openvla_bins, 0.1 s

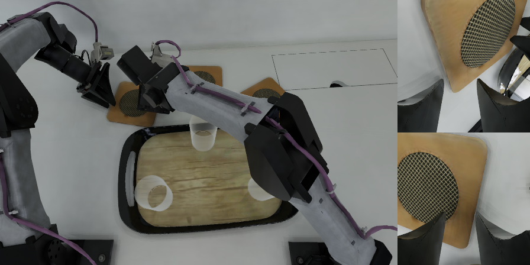R -142 -80 639, -27 -14 95, 95 12 29, 38. L -275 -94 644, 64 43 64, 73 -7 -68, 42. Camera 576, -1 -40 -92

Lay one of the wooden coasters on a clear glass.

127 128 128 127 129 128 112 129 129 128 128 128 129 125
